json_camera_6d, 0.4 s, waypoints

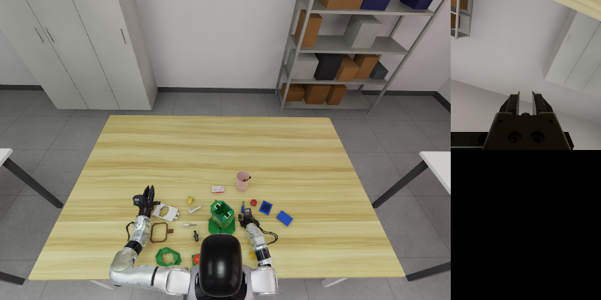R 97 338 1140, -17 -22 96, -98 12 -15, 40. L -334 168 965, -1 -82 57, -95 18 25, 16. Camera 1116, 3 -65 -76
{"right": {"position": [0.097, 0.338, 1.140], "rotation": [0.086, 0.968, 0.234, -0.981, 0.123, -0.149], "gripper": 0.040}, "left": {"position": [-0.334, 0.168, 0.965], "rotation": [0.306, 0.541, 0.783, -0.952, 0.181, 0.247], "gripper": 0.016}}

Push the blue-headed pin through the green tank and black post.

{"right": {"position": [0.094, 0.334, 1.166], "rotation": [0.087, 0.969, 0.232, -0.981, 0.124, -0.150], "gripper": 0.040}, "left": {"position": [-0.334, 0.168, 0.965], "rotation": [0.306, 0.541, 0.783, -0.952, 0.181, 0.247], "gripper": 0.015}}
